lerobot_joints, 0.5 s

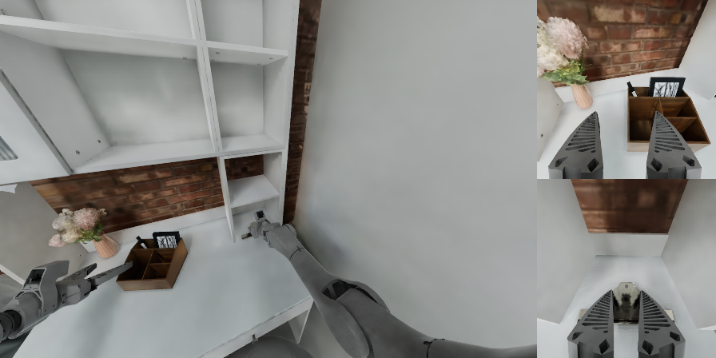R joints -28 10 -26 -64 5 -38 -6, 688 97 22, 70 30 -65, 40 -92 0, 58. L joints 94 26 -50 -106 -30 26 -33, 388 618 136, 84 5 -53, 6 -100 0, 119. Base. Camera 47 24 716, 87 -1 -49, 0 -100 1
{"right_j1.pos": -28.3, "right_j2.pos": 9.8, "right_j3.pos": -26.5, "right_j4.pos": -63.9, "right_j5.pos": 5.1, "right_j6.pos": -37.6, "right_j7.pos": -5.8, "right_grip.pos": 48, "left_j1.pos": 93.9, "left_j2.pos": 26.0, "left_j3.pos": -50.0, "left_j4.pos": -105.8, "left_j5.pos": -30.3, "left_j6.pos": 26.5, "left_j7.pos": -33.4, "left_grip.pos": 99, "forward.pos": 0.0, "left.pos": 0.0, "turn_left.pos": 0.0}

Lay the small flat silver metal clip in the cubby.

{"right_j1.pos": -28.3, "right_j2.pos": 9.9, "right_j3.pos": -26.5, "right_j4.pos": -63.9, "right_j5.pos": 5.1, "right_j6.pos": -37.0, "right_j7.pos": -5.8, "right_grip.pos": 78, "left_j1.pos": 93.9, "left_j2.pos": 26.0, "left_j3.pos": -50.0, "left_j4.pos": -105.8, "left_j5.pos": -30.3, "left_j6.pos": 26.5, "left_j7.pos": -33.4, "left_grip.pos": 99, "forward.pos": -0.3, "left.pos": 0.1, "turn_left.pos": 0.0}
